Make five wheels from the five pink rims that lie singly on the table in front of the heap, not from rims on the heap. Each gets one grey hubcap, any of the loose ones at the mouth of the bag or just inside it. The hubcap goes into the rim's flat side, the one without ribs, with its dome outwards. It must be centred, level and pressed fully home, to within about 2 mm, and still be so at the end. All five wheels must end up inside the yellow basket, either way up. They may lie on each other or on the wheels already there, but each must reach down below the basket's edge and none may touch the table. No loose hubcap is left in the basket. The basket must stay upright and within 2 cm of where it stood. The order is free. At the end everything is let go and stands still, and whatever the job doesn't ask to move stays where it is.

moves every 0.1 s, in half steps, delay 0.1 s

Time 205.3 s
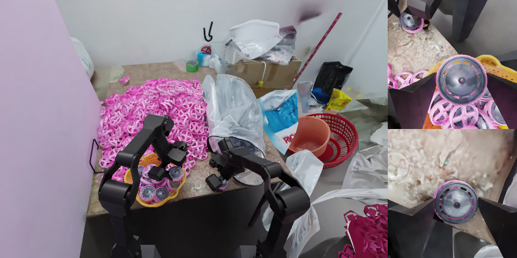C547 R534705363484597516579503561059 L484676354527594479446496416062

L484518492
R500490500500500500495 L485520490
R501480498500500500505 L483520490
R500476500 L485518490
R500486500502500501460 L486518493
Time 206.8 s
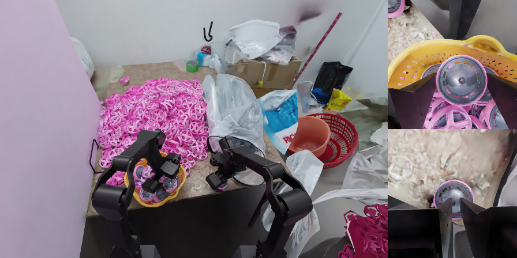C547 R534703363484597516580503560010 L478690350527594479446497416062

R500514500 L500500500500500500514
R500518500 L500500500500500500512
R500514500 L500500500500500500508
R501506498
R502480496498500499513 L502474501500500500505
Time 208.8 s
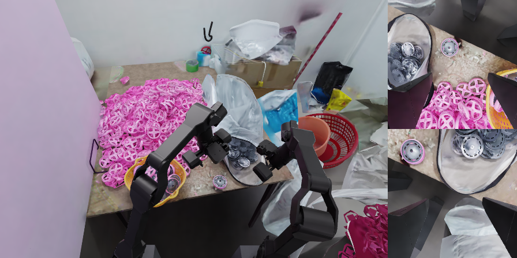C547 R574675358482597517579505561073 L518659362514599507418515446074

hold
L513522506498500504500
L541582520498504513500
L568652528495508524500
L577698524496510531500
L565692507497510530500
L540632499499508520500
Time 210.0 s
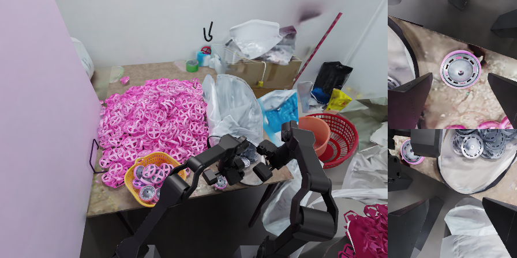C547 R574675358481597517579505560073 L534701365492600504412495454074

hold
L496512503
L497524501
L497530501
L498518499
L500512500
L500512500
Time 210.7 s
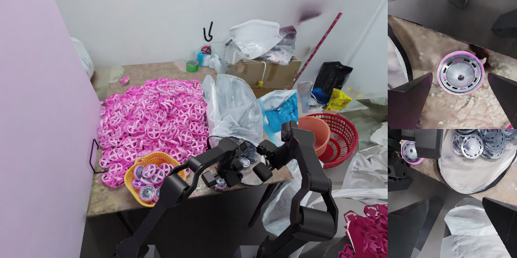C547 R574675358481597517579505560073 L534706365492600504412495453074

L500514500
L500514500
L500508500
hold
L500500500500500500483
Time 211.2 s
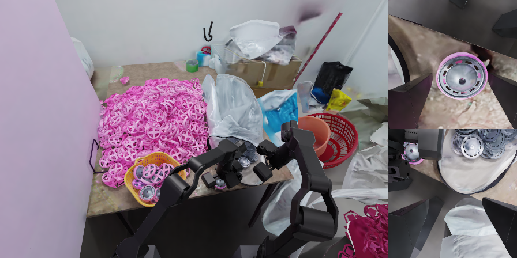C547 R574675358482597517579505560073 L534708365492600504412495453074

L500500500500500500483
L500500500500500500493
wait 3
L500500500500500500506
hold
L500476500
L500450500
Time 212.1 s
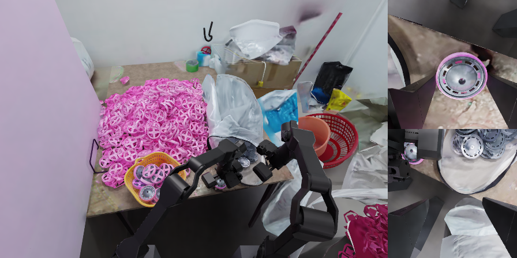C547 R574675358482597517579505560073 L534708366492600504412495453062

L462434495500484500500
L421428489500466500500
L401432490500458500500
L403430489501458498500
L402430486501458498500
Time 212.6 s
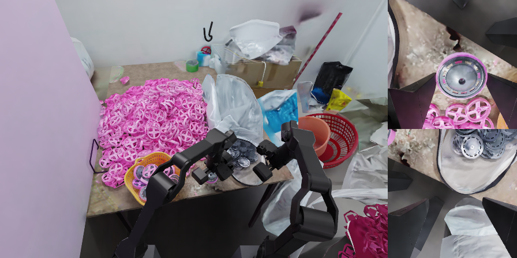C547 R574675358482597517579505560073 L519691363491600502424495435062

L402432486500458500500
L399434489500464500500
L400436487500472500500
L442462492501486498500
L479488497
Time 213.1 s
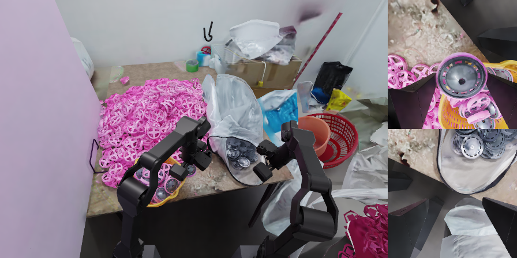C547 R574675358482597517580505560073 L495675360491600500447495416062

hold
hold
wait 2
L491506500
L481512498
L475516497
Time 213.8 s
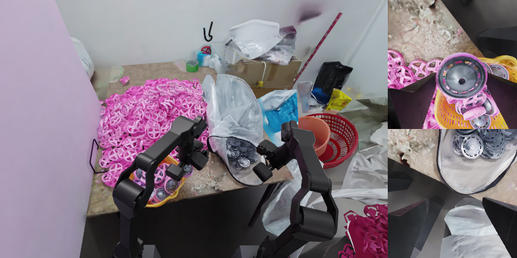C547 R574675358482597517580505560073 L493675359491600500447496415062

L484510497
L486510498
L481514498
L477516498
L483510498
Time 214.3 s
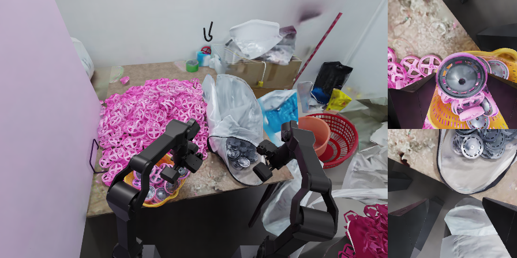C547 R574675358482597517580505560073 L488678359491600500447496415062

L484510497
L481512498
L475516497
L486510498
L494516499
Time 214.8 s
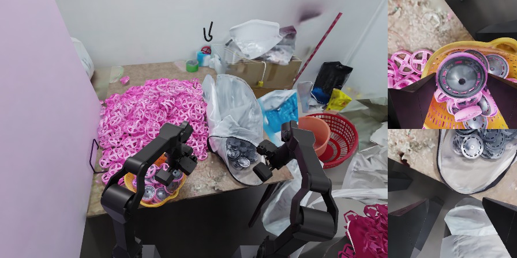C547 R574675358482597517580505560073 L483681358492600500447496415062

L498522499
L498530499
L498524499
L500516500
L501508498
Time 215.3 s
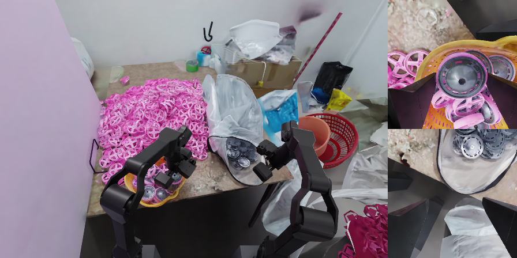C547 R574675358482597517580505560073 L482686358492600500447496415062

hold
L498502499499500502514
L500500500499500502512
L500500500500498500508
hold
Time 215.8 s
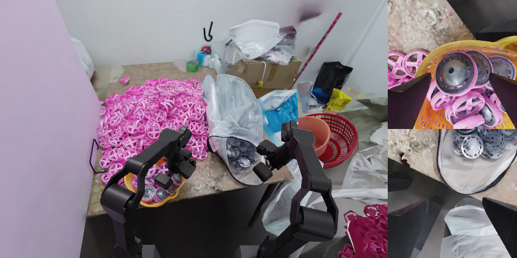C547 R574675358482597517580505560073 L482687358492600500447496415074

hold
hold
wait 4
L500476500
L500450500
L499436502
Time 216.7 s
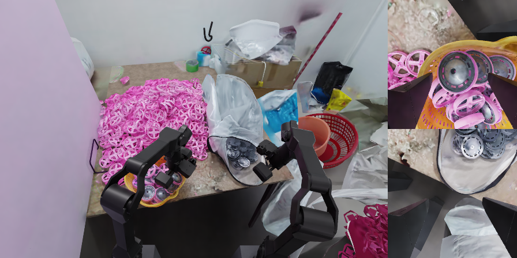C547 R574675358482597517580505560073 L482684358492600501447496415074

L499438502
L499438502
L500438500
L500462500
L500488500
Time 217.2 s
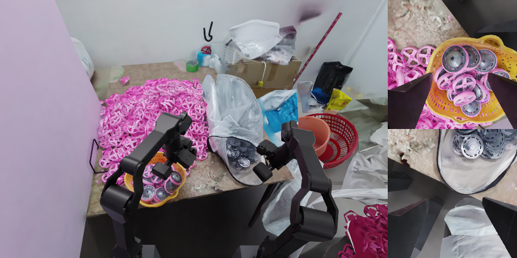C547 R574675358482597517580505560073 L482669358492600500447496415074

hold
hold
hold
hold
hold
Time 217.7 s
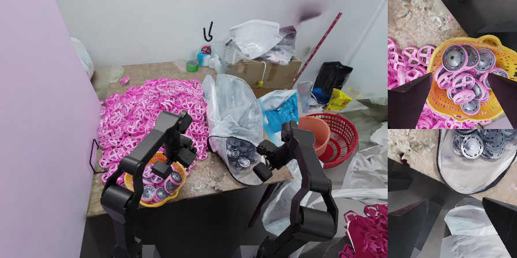C547 R574675358482597517580505560073 L482668358492600500447496415074

hold
hold
hold
hold
hold
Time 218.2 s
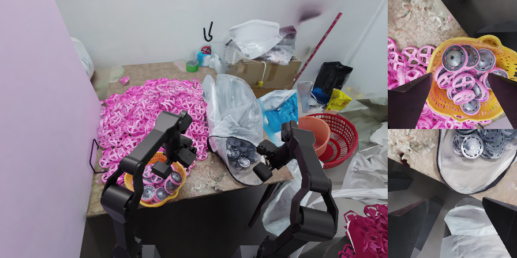C547 R574675358482597517580505560073 L482668358492600500447496415074

hold
hold
hold
hold
hold
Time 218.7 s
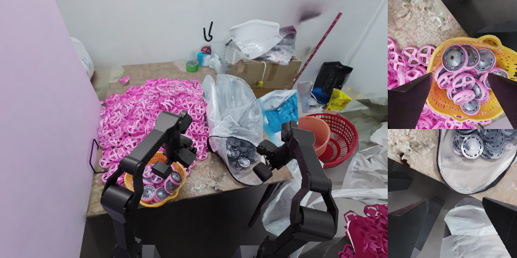C547 R574675358482597517580505560073 L482668358492600500447496415074

done
